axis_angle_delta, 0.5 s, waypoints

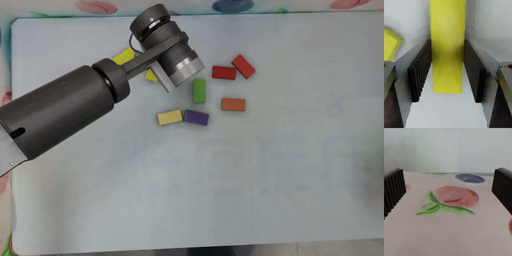R 468 -395 329, 3 -3 -100, 100 1 3, 75. L 615 144 31, 12 6 -99, -37 -92 -10, 30. Camera 411 87 737, 5 -3 -100, -4 -100 3

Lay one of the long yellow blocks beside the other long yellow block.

right position: 0.0 0.0 0.0; rotation: 0.41 0.38 0.83 0.1
left position: -0.1 0.0 -1.1; rotation: 0.31 0.61 -0.73 0.1; gripper: 5.2
